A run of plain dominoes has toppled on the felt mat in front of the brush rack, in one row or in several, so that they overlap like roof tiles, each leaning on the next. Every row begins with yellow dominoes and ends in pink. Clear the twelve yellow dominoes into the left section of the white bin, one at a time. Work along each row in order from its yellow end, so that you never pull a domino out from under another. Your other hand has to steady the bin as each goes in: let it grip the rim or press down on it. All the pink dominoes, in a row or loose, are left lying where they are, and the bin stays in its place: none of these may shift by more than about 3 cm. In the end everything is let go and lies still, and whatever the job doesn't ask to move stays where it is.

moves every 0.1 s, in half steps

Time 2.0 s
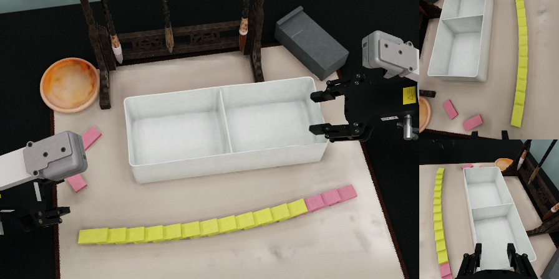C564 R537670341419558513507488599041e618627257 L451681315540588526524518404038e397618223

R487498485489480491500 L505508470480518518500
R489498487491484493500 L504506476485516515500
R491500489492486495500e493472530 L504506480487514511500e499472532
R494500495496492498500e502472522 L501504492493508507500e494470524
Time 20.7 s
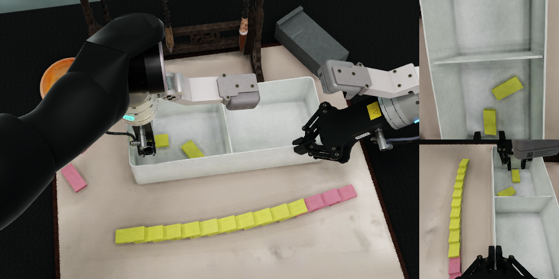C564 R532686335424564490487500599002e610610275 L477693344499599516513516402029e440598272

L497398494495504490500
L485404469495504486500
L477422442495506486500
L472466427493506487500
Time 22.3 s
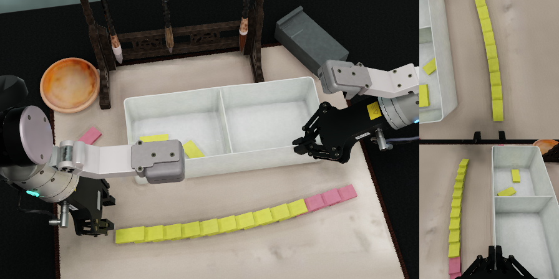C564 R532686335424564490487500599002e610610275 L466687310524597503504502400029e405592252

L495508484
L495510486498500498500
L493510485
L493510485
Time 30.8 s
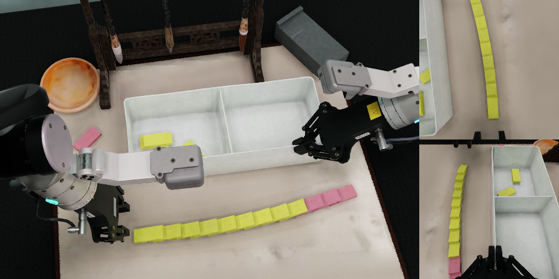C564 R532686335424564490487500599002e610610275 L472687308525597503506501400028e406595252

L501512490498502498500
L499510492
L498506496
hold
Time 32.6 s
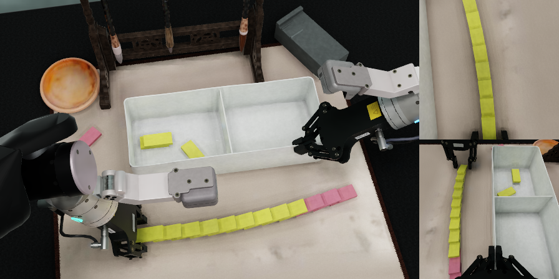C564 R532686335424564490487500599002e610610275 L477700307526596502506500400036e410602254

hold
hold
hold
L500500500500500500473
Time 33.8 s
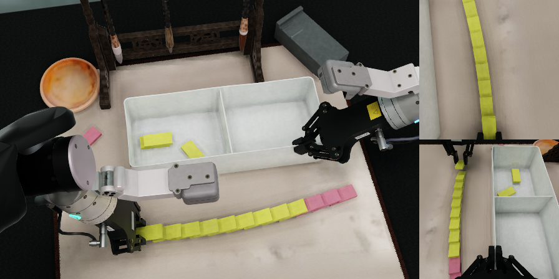C564 R532686335424564490487500599002e610610275 L477694307526597502508500400019e410600254

L513398533506476499490
L522418550506476497490
L527446559506480497490
L527460559504482498490
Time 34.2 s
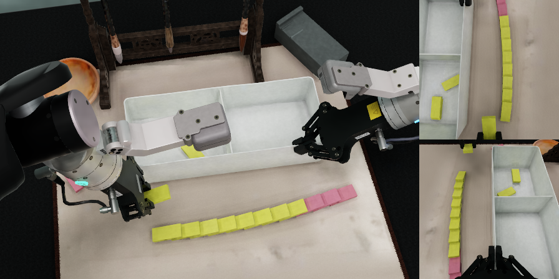C564 R532686335424564490487500599002e610610275 L481681316526596509524503403019e411597256

L519472538502490498490
L520484544504490498490
L527490559504484498490
L534488565504482498490
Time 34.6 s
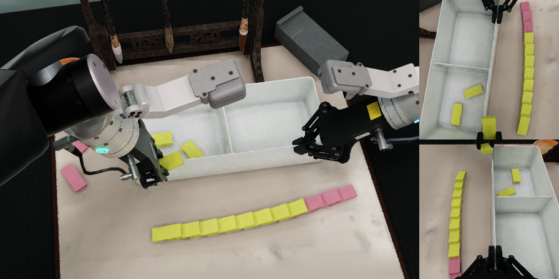C564 R532686335424564490487500599002e610610275 L485677327526596515534505406019e417598261

L523492540500488498490
L523502540500488498490
L527508557502482498490
L535510563504482496490
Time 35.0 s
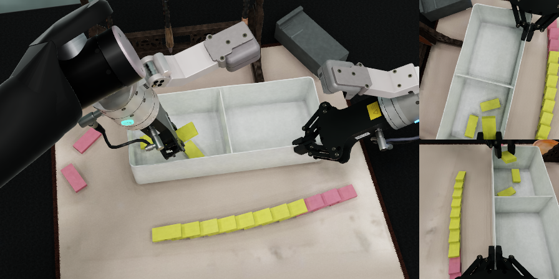C564 R532686335424564490487500599002e610610275 L490678338525595519544507410019e426600266

L523506538502488496490
L517524532500488498490e535506515
L521542540502484498490e549516516
L520546542502484500490
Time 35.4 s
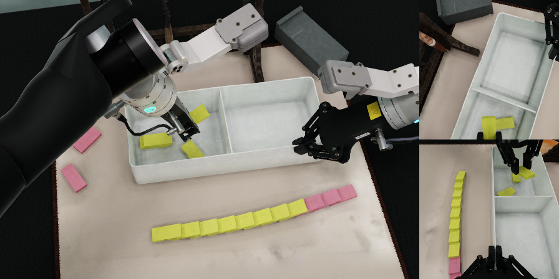C564 R532686335424564490487500599002e610610275 L494684346523594524553508415019e434603269

L516532523500488498490
L509530511500492498490
L504534504500494498490
L504536500500494498490
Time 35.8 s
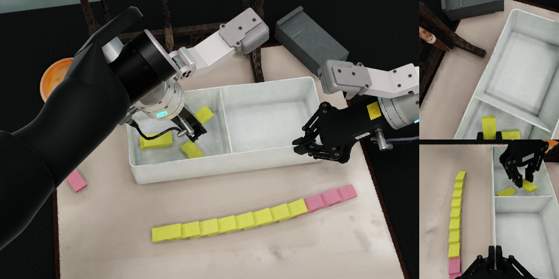C564 R532686335424564490487500599002e610610275 L495691349522594526557509419019e439607269

L504528500
L504522498500496498490
L502516500
L504514498500496498490
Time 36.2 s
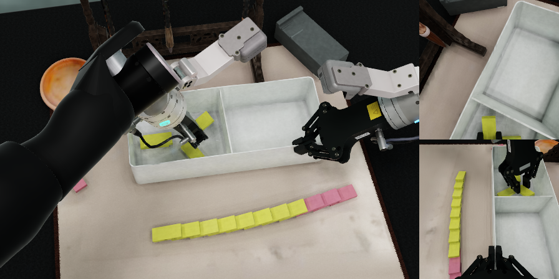C564 R532686335424564490487500599002e610610275 L495695349522594527559509420019e441610269

L502512500
L502514498498496500490e506498503
L502514500e508498503
L500506504
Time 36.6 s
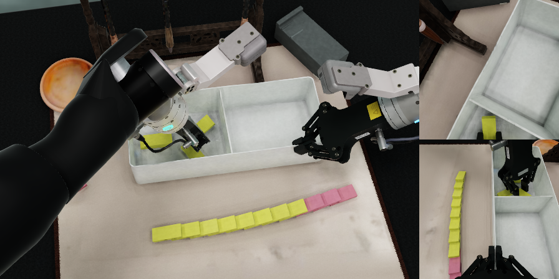C564 R532686335424564490487500599002e610610275 L496698349522594527561508421019e442611269

hold
hold
hold
hold
L500500500500500498514
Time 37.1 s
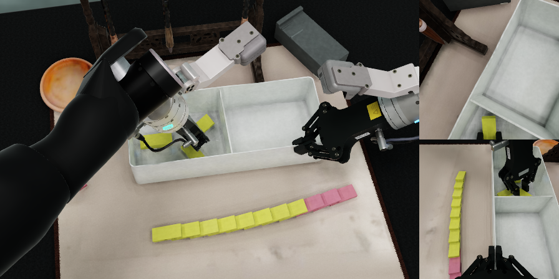C564 R532686335424564490487500599002e610610275 L496698349522594527561508421019e443611269

L500498500502500498510
L500474498500500500507
L502452498
L495418492500510500500
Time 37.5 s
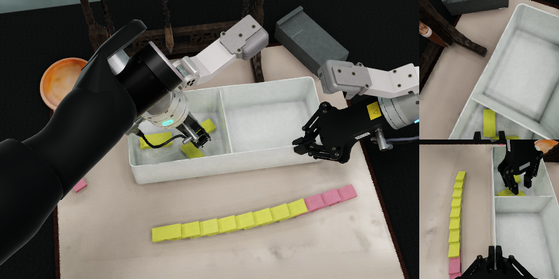C564 R532686335424564490487500599002e610610275 L496692348522594526560508420029e439608269

L486402475498522500500
L473426460498524502500
L466458449500522504500
L465476439498520504500
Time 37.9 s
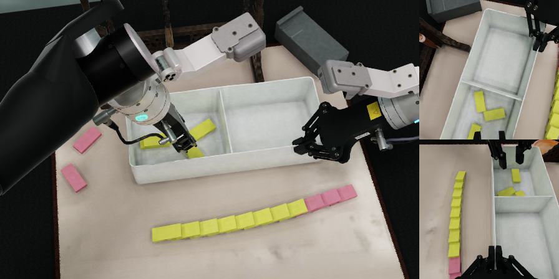C564 R532686335424564490487500599002e610610275 L491680338525595519546506412029e428599267

L481484462498512502500e465466489
L481494462498514502500e467468487
L471500447500520502500
L466504435498520502500
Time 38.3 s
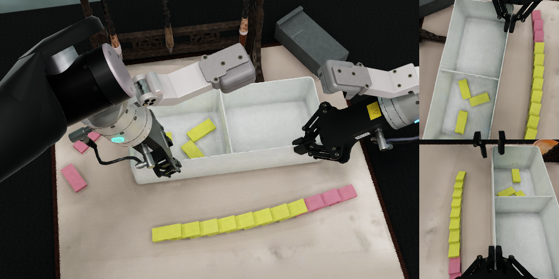C564 R532686335424564490487500599002e610610275 L488679330526595515537505407029e421594264

L478502458498512502500
L480502458498512502500
L475506446498518502500
L471510439496518502500
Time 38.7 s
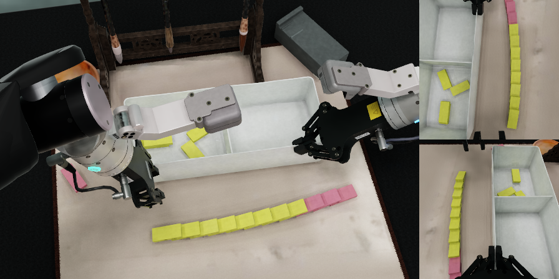C564 R532686335424564490487500599002e610610275 L482680317526596509525503403029e413592260

L480506456498512500500
L489514471498512500500
L492522477498512500500
L494522479498510502500
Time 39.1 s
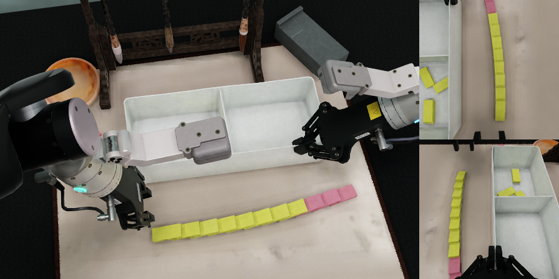C564 R532686335424564490487500599002e610610275 L480683312527596506517501401029e411591257

L494518481498508502500
L497516486500506500500
L499514488500504500500
L497512488498504500500
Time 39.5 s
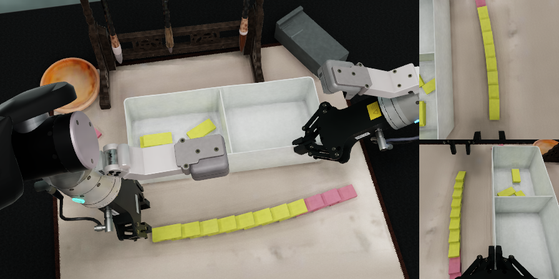C564 R532686335424564490487500599002e610610275 L479687309526597504512500401029e410592257

L497512490500506500500
L497512490500506500500
L497510490
L499504494
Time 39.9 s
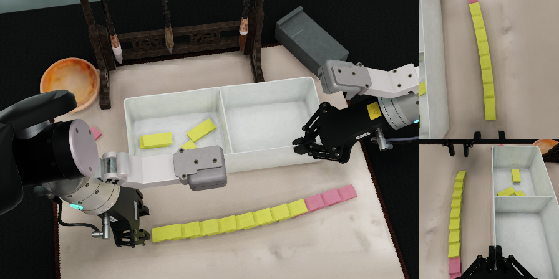C564 R532686335424564490487500599002e610610275 L478689307526597503509500400029e410592257

hold
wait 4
L510518501500500500508
L518532502500500500508
L518532500498500500505
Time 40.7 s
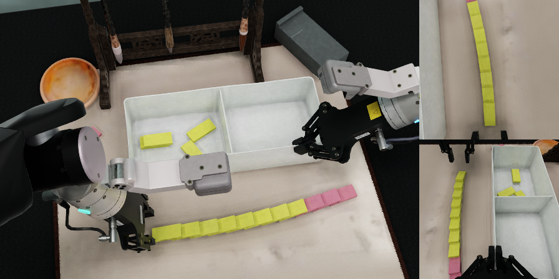C564 R532686335424564490487500599002e610610275 L480693307526597503509500400035e411594258

L514526499
L510524501
L508520501
L506516501
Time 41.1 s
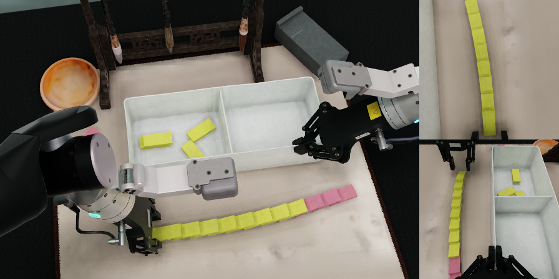C564 R532686335424564490487500599002e610610275 L482697307526597502509500400036e414597259

L506516501
L506516499
L506516499
L504512500
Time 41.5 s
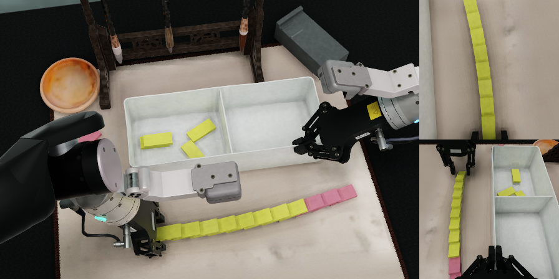C564 R532686335424564490487500599002e610610275 L483700307526597502509500400036e415599259

L502506500
hold
hold
hold
L500502500500500500474
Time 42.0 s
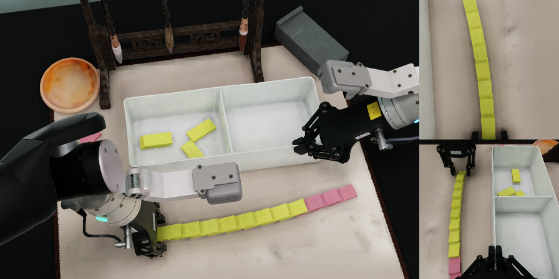C564 R532686335424564490487500599002e610610275 L483700307526597502509500400032e415599260

L500502500500500500474
L500500500500500500483
L500500502502500500491
L500500502502500500491
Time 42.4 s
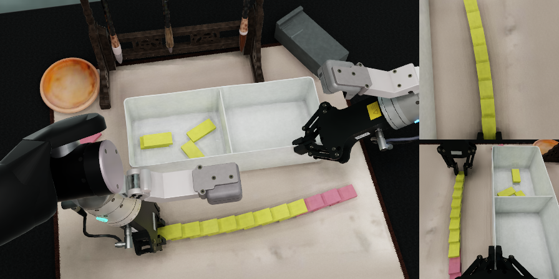C564 R532686335424564490487500599002e610610275 L483700308526597503509500400019e415599259

L500500498500500500491
L500478500
L500454500
L504424520504494502490
